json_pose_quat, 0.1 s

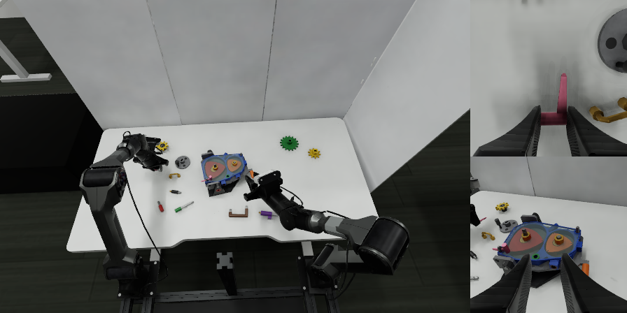R 277 -93 192, 80 50 -33, 48 -87 -14, 26. L 417 300 47, 10 -7 -99, -18 -98 5, 23. Camera -154 -43 970, 56 1 -83, -2 -100 -2
{"right": {"position": [0.277, -0.093, 0.192], "rotation": [0.199, -0.798, -0.165, -0.544], "gripper": 0.026}, "left": {"position": [0.417, 0.300, 0.047], "rotation": [0.028, 0.994, -0.087, 0.054], "gripper": 0.023}}

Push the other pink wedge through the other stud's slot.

{"right": {"position": [0.277, -0.071, 0.234], "rotation": [0.310, -0.771, -0.033, -0.556], "gripper": 0.024}, "left": {"position": [0.421, 0.238, 0.087], "rotation": [0.070, 0.970, -0.206, 0.106], "gripper": 0.000}}
